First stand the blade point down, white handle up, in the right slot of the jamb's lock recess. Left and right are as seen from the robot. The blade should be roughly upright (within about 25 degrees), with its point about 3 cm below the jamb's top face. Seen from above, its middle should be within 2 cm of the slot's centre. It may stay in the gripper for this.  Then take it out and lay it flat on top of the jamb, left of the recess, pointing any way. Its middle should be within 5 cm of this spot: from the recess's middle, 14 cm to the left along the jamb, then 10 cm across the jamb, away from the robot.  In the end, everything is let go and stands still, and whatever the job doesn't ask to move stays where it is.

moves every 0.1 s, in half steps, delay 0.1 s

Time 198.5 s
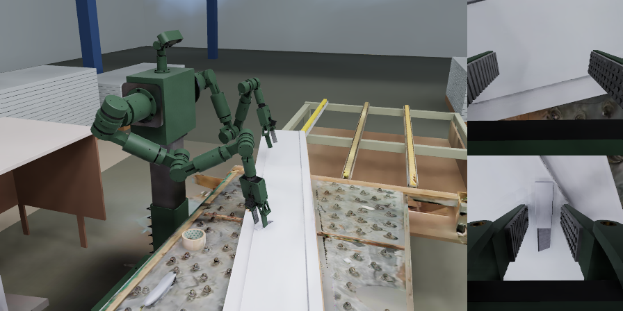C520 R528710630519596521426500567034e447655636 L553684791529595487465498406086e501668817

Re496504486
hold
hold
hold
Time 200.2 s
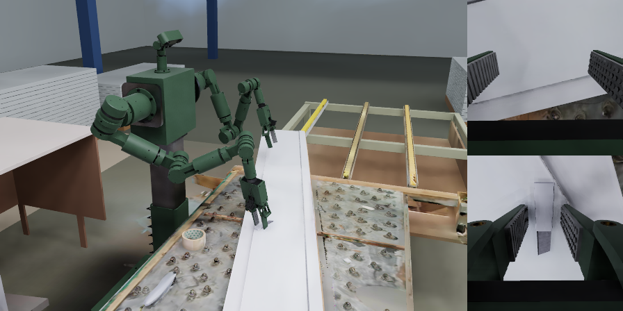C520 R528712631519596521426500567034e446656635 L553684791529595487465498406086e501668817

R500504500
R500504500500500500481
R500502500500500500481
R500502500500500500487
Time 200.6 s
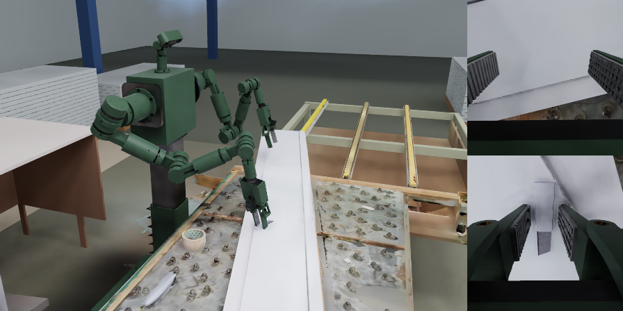C520 R528712631519596521426500567018e446656635 L553684791529595487465498406086e501668817

R500500500
R498496501
hold
hold
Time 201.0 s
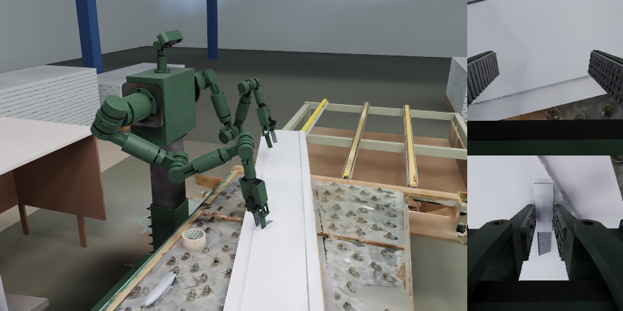C520 R528712631519596521426500567018e446656635 L553684791529595487465498406086e501668817

R500502500
R501502502
R501502502
R500500500
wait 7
R501490502
R500478504499498498500
R499468513495484489500
R499460522492470482500
R498466529487462475500
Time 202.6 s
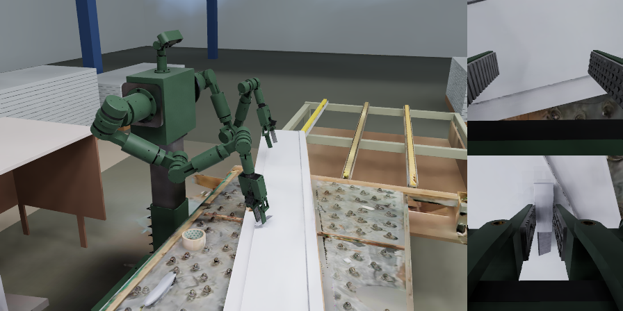C520 R528705633524595520419508558018e443658637 L553684791529595487465498406086e501668817

R497472532482456471500
R495480533481454471500e454538501
R495482533481454471500e451538493
R494486531476456471500
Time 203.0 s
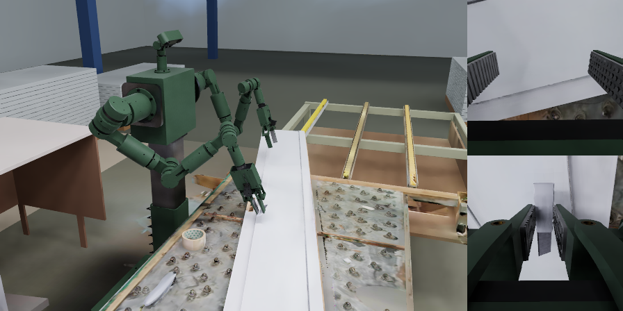C520 R527699641539590518409535523019e435664639 L553684791529595487465498406086e501668817

R495488533474456472500
R494490531473456473500
R496490530471458474500
R492494532469460474500
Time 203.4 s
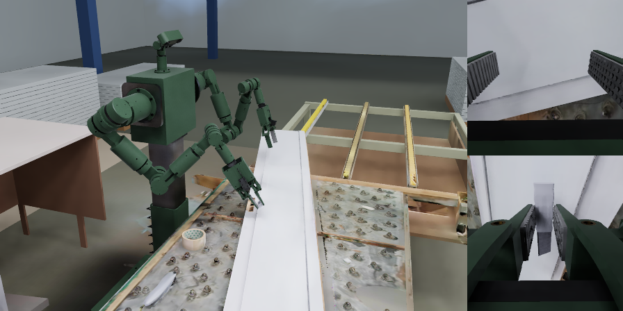C520 R527696648553583515418555483019e423671638 L553684791529595487465498406086e501668817

R495492533466460473500
R493494534464462474500
R492494532464464474500
R491498533462464478500
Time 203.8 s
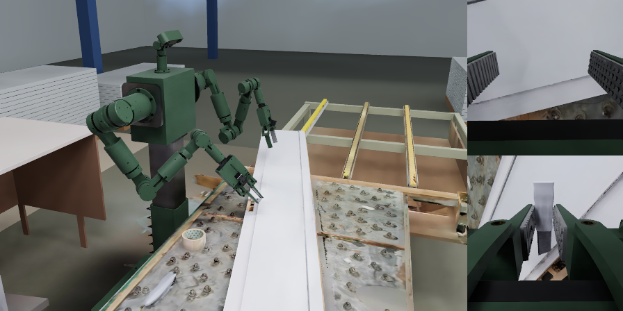C520 R526693656567574511442560446019e412676634 L553684791529595487465498406086e501668817

R492498532459464477500
R494498536459466477500
R493500534457470478500
R494500536455470478500
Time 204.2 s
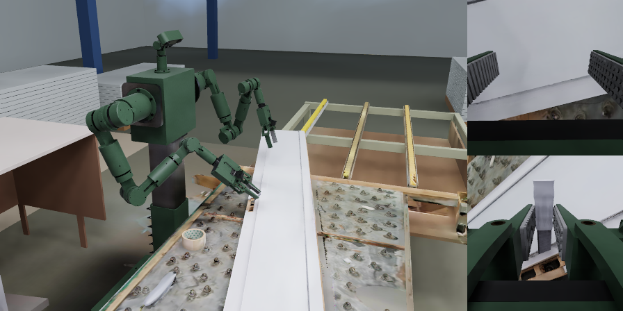C520 R525692663577563507470546416019e404678627 L553684791529595487465498406086e501668817

R493500538453472479500
R493502538453474479500
R494504540454476481500
R495508537462482484500
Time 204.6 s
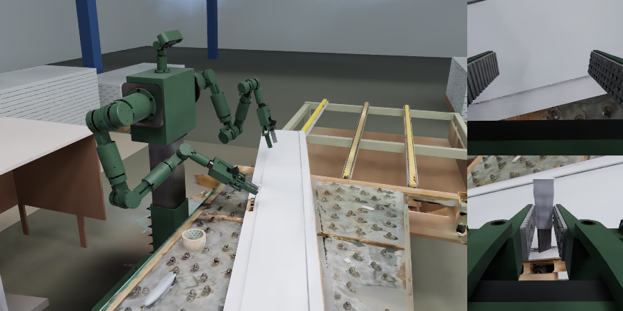C520 R524692672586551503494515401018e400679622 L553684791529595487465498406086e501668817

R495510537470486487500
R495508528482492493500
R497508519492496497500
R500504509
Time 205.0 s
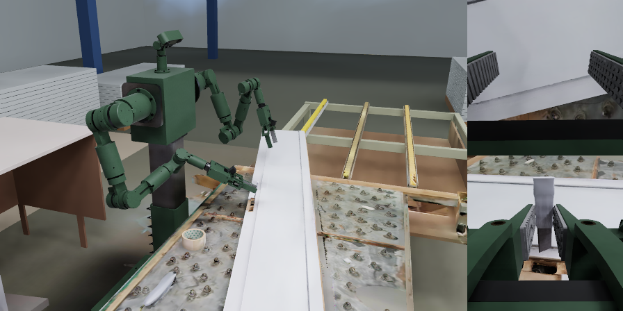C520 R524694678589546502502500400018e400678622 L553684791529595487465498406086e501668817

hold
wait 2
R496502500
R493502499
R489508496
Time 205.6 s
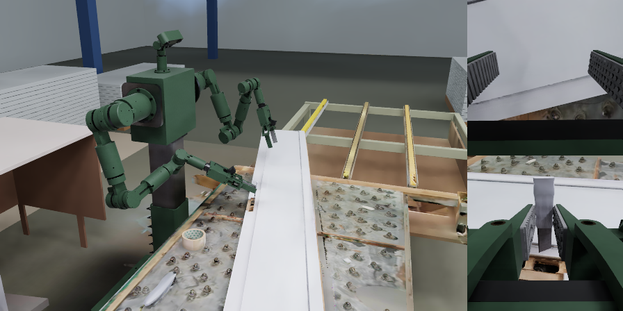C520 R523694678589546502502500400018e399679622 L553684791529595487465498406086e501668817

R487516495498500496500
R490522498
R493526499499500498500
R497526497
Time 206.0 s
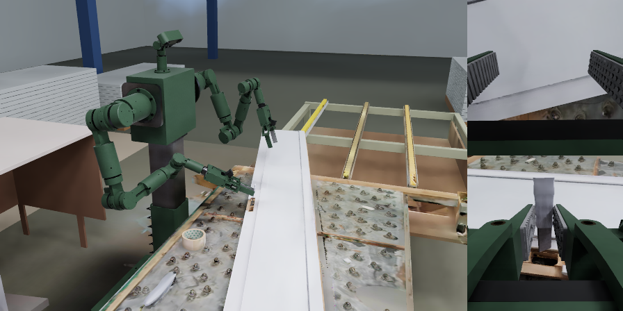C520 R521698678590544502502500400018e396679620 L553684791529595487465498406086e501668817

R499528498
R500524500
R499520498
R499514498
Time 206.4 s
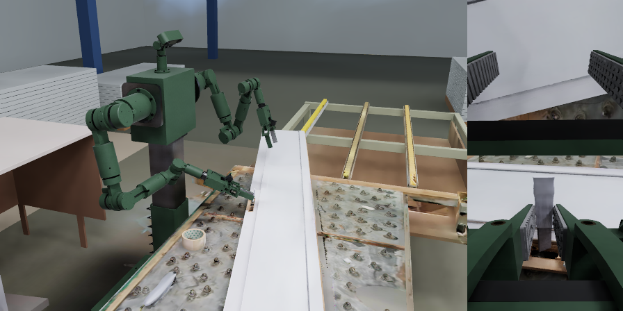C520 R521703678590544502502500400018e395679619 L553684791529595487465498406086e501668817

R500508500
hold
hold
hold
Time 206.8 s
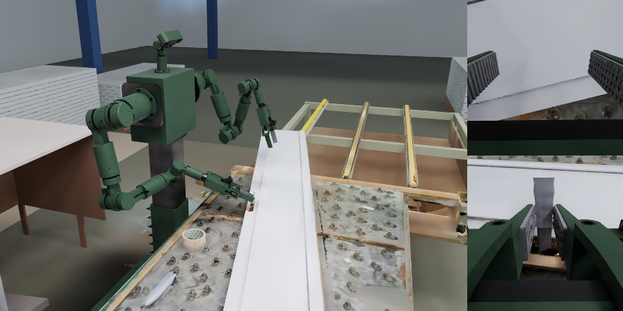C520 R521704677590544501502500400018e395679619 L553684791529595487465498406086e501668817

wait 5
R500492500
R500486500
R500462500
R500440500
R517444514517504508500
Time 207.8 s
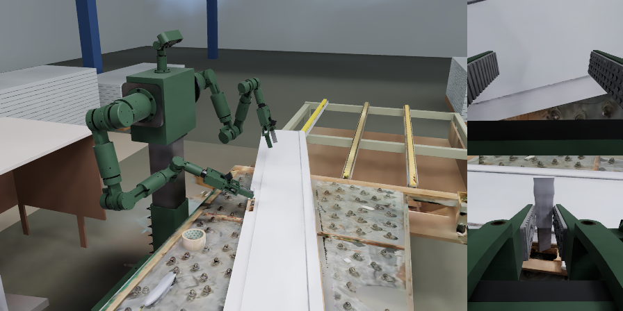C520 R520697677590544501502499400018e398679621 L553684791529595487465498406086e501668817

R533452525533506516500
R535468530543510522500
R533488529548514529500
R530496533548518529500
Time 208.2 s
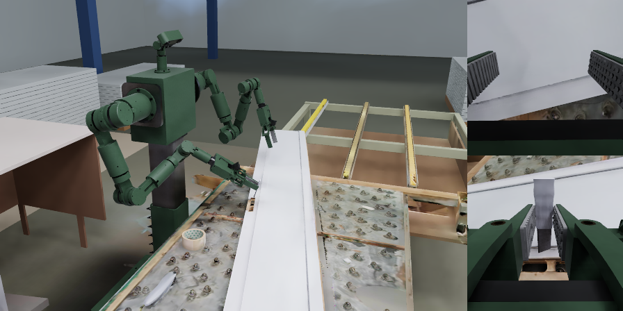C520 R527691683581558510491530405018e407677631 L553684791529595487465498406086e501668817

R530498533547520532500
R531500534546520534500
R531502534543522533500
R530506537540524535500
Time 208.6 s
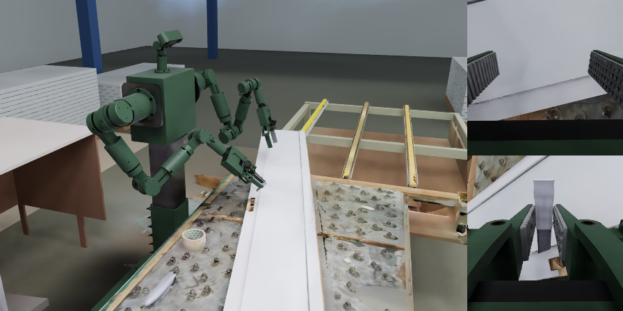C520 R533693690566572521464555424018e420671644 L553684791529595487465498406086e501668817

R530508537539526538500
R531508539537528538500
R531510541532528538500e577442510
R533518544529528540500e582434496
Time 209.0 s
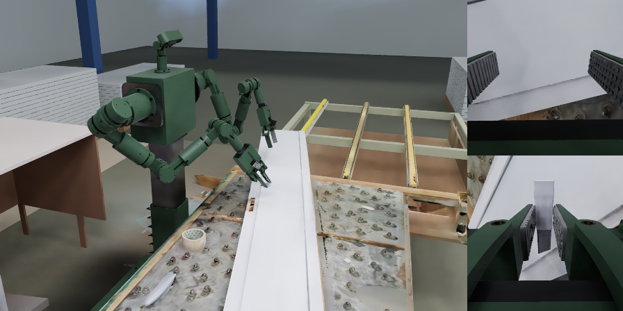C520 R539696699547582531433557453018e435660653 L553684791529595487465498406086e501668817

R536524541524528540500
R533532544519524533500
R530542543513518525500
R519538527508508512500e530462493
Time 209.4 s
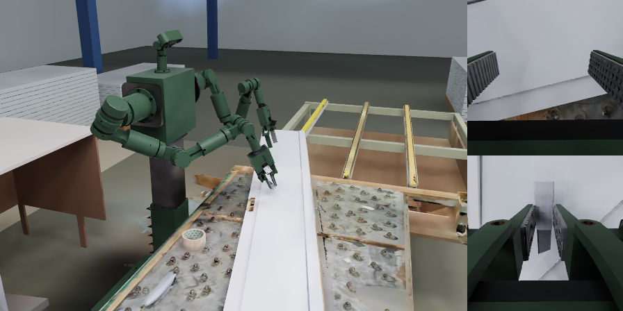C520 R547704709532587537413542475018e448647653 L553684791529595487465498406086e501668817

R508530512e511490486
R504522498
R500510500
hold
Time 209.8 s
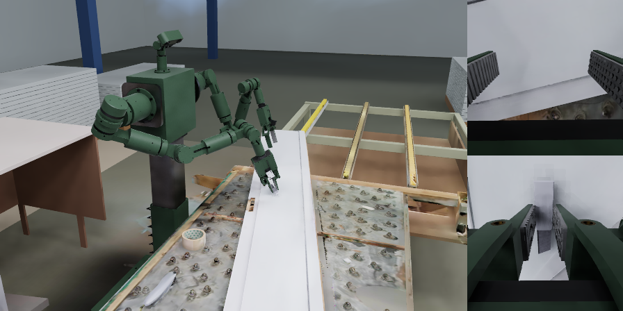C520 R548709710531587538412542476018e450644653 L553684791529595487465498406086e501668817

hold
hold
hold
R500500500500500500513
R500500500500500500513
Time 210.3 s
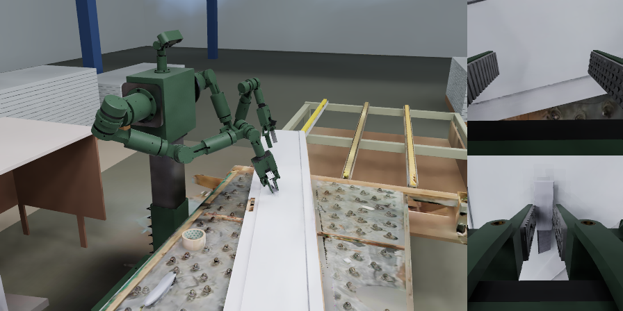C520 R548709710531587538412542476021e450644653 L553684791529595487465498406086e501668817

R500500500500500500510
hold
hold
hold
